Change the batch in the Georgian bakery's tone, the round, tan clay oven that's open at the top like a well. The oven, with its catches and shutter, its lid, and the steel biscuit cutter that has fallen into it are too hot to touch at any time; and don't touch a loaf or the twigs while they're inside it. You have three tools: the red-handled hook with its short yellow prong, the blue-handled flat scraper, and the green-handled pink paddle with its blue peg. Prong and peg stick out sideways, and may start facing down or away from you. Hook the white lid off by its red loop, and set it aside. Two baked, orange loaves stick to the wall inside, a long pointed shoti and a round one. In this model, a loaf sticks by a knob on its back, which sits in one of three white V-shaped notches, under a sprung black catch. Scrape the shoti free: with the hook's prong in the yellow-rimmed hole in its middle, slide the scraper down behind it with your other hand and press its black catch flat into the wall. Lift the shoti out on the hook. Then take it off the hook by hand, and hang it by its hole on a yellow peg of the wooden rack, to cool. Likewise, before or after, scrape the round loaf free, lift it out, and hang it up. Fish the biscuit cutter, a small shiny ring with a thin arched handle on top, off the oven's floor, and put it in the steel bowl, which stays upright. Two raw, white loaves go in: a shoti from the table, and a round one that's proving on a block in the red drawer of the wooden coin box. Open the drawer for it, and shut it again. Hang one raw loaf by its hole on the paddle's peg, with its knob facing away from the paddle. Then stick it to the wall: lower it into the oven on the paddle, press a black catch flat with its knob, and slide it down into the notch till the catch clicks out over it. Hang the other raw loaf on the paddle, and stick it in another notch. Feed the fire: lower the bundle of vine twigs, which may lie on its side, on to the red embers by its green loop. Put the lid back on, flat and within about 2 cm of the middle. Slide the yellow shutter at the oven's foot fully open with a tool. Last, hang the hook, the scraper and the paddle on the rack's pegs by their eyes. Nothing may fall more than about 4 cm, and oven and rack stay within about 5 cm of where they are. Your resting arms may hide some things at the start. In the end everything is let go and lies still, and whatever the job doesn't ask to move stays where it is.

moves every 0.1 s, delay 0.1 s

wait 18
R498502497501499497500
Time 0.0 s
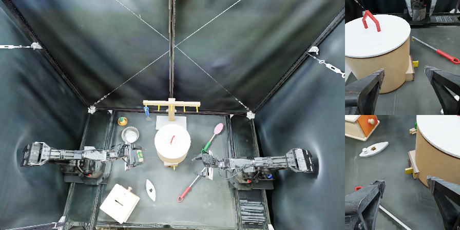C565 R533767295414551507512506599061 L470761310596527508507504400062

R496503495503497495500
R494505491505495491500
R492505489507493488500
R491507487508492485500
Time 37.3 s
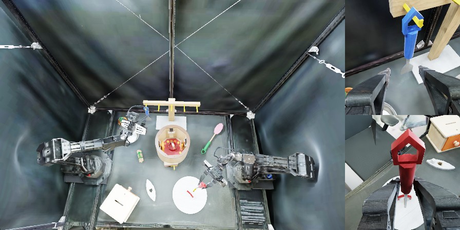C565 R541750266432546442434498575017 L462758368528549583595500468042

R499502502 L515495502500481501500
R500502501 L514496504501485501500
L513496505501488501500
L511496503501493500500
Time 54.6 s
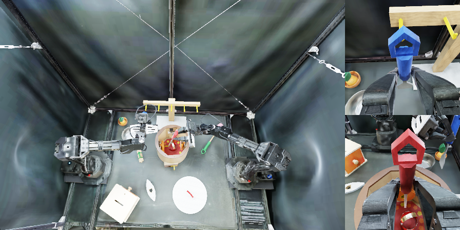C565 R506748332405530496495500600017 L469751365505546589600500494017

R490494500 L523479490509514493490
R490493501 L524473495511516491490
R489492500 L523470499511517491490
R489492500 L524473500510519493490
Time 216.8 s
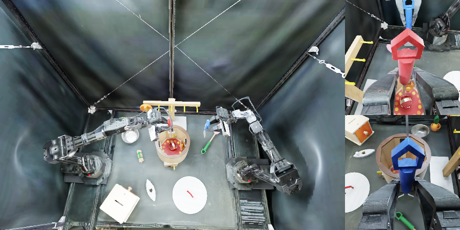C565 R549727337416553493494503600017 L507715336590542513513503401016

L510528490498504498490
L506539493497503499490
L504531494497501500490
L501531499
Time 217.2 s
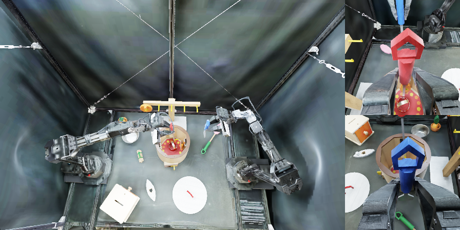C565 R549727337416553493494503600017 L509725334590542509509503400016

L499535502
L499529502
L499527502497498499490
L499527502498498499490
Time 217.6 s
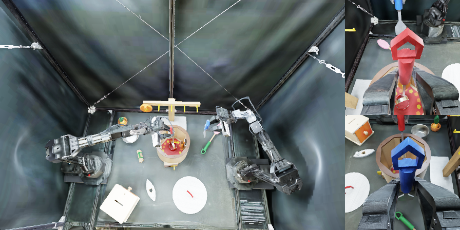C565 R549727337416553493494503600017 L509735333590542508508503400016

L500524501
L501521500
L501519500
L501515500
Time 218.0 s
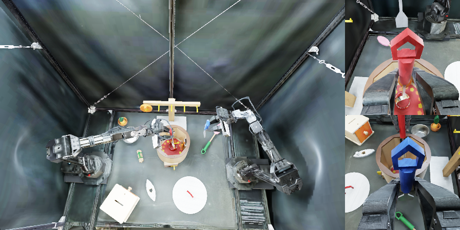C565 R549727337416553493494503600017 L509742334590542509509503400016

L500513500
L500513499
L501513499498500499490
L501510499
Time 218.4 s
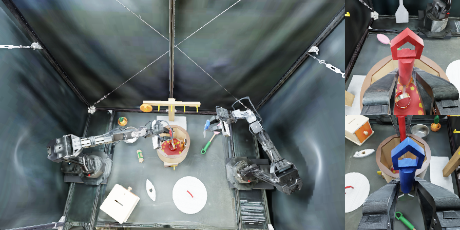C565 R549727337416553493494503600017 L509745334591541509508504400016

L501507500497499500490
L500505500497499500490
L500500500498499499490
L501495499499499498490
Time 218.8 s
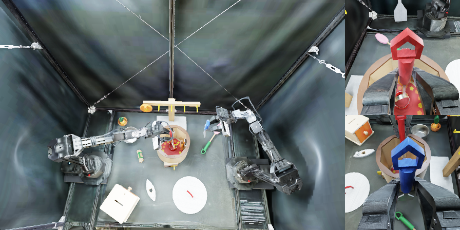C565 R549727337416553493494503600017 L509746333591541508508502400016

L501495500
L500495501
L500496500
L500495501
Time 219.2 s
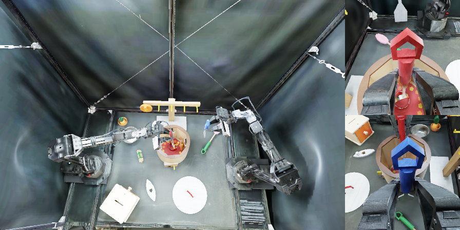C565 R549727337416553493494503600017 L509746333591541509508502400016

L500495501
L500495501
L501495500
L501497500
L501497500
L500497500
L501497499
L501497499
hold
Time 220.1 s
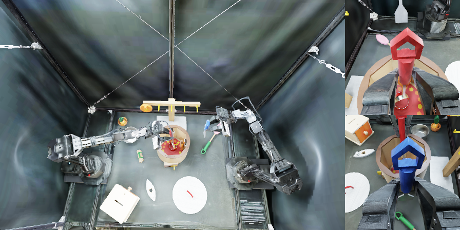C565 R549727337416553493494503600017 L509745334591540509509502400016

hold
L504500501
L508502501
L508502501
L508504498500502500490
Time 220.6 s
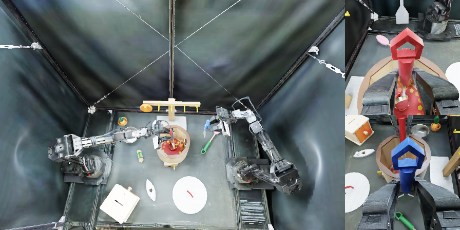C565 R549727337416553493494503600017 L510745334591540509510501400016

L508503494500504500490
L508503493500504500490
L507503494
L505503496
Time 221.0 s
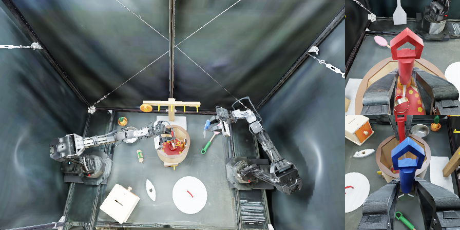C565 R549727337416553493494503600017 L511746333592540507507501400016

L503502498
L501502500500500500490
L498503503
L498503502
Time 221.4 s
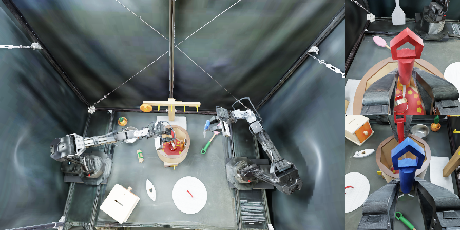C565 R549727337416553493494503600017 L512746333592539507507502400016

L499503502
L498504501
L498504501
L498504501
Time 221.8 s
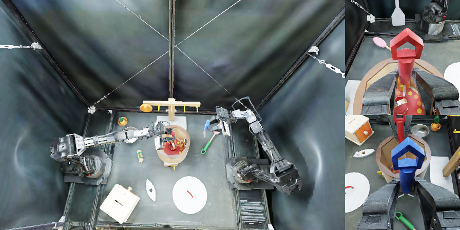C565 R549727337416553493494503600017 L512746333592539506506501400016

L498504501
L498504501
L498504501
L498504501
L499503502
L499502502
hold
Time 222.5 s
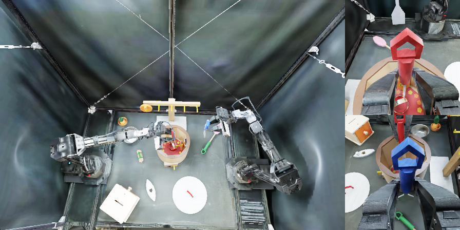C565 R549727337416553493494503600017 L511746333592539506506501400016

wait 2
R492495497502499501490 L504501500500499500490
R484490493504499501490 L508500501501499500490
R471493493504499501490 L510499501
R463497495 L511497499
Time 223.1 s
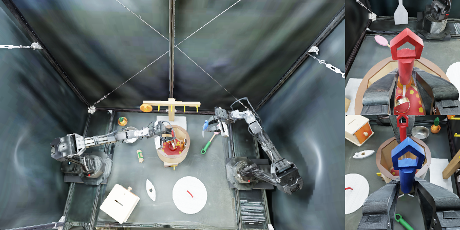C565 R544725335415553494493500600017 L512747334591540508508502400016

R465501497 L511496497
R464500498 L511496497
R462499497501501501490 L511497496
R468498497 L511496496
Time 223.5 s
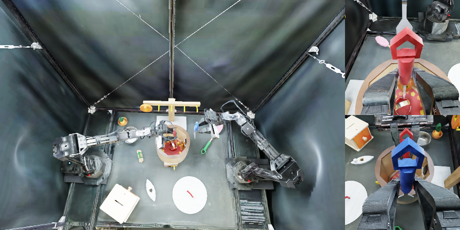C565 R531727334415553494492500600017 L514747335591540508508502400016

R474498497 L511496497
R479497498 L512496497
R486505499500502500490 L513496497
R494511499 L512496497
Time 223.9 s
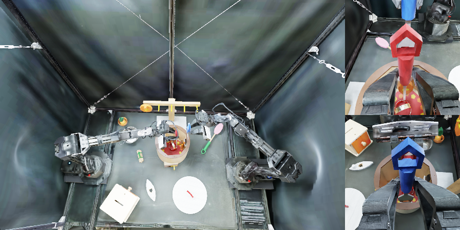C565 R524728332415553494493500600017 L517747335591540509508502400016

R499514501499501499490 L511497497
R500516501 L508496496
R499514501 L506496496
R499512500 L505496496
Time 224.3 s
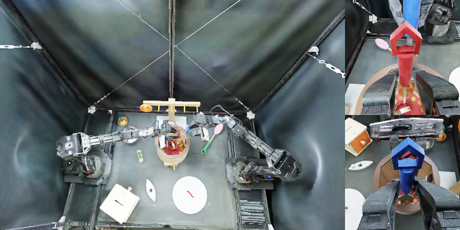C565 R523732332416553494493501600017 L518746335591540509508502400016

R500508500 L505496497
R500504500 L503498496
R500502500 L501500496
R500499501 L501500497
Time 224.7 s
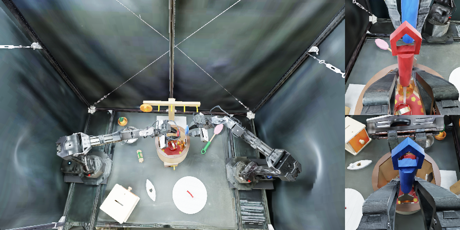C565 R523734333415553494493501600017 L518746335592539508508503400016

R500497502501501501490 L501501498
R501496502
R500496502 L501500498
R501497501 L501499498
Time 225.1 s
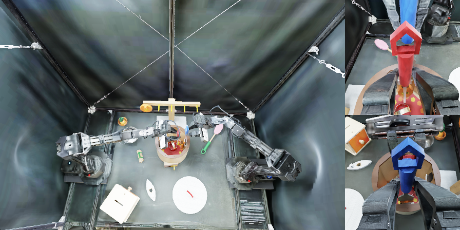C565 R523734333415553494494501600017 L518746335592539508508502400016

R501497501 L501500498
R501497501 L501500498
R501497501 L501500498
R501497501 L501499498
R501497501 L501500498
R501498501
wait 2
L501500498
